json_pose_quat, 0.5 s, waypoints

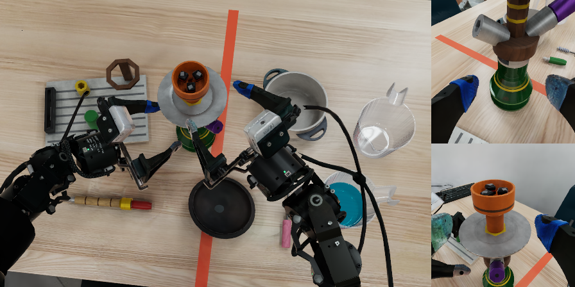R 334 5 224, 66 75 1, 75 -66 -2, 79. L 341 80 93, 55 -80 -24, -83 -56 0, 67. Camera 58 -32 897, 31 4 -95, 12 -99 0
{"right": {"position": [0.334, 0.005, 0.224], "rotation": [0.296, -0.646, -0.284, -0.644], "gripper": 0.079}, "left": {"position": [0.341, 0.080, 0.093], "rotation": [0.289, 0.696, -0.366, 0.546], "gripper": 0.067}}

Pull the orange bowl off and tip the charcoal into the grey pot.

{"right": {"position": [0.334, 0.008, 0.225], "rotation": [0.298, -0.642, -0.286, -0.646]}, "left": {"position": [0.343, 0.073, 0.091], "rotation": [0.294, 0.695, -0.368, 0.543], "gripper": 0.066}}
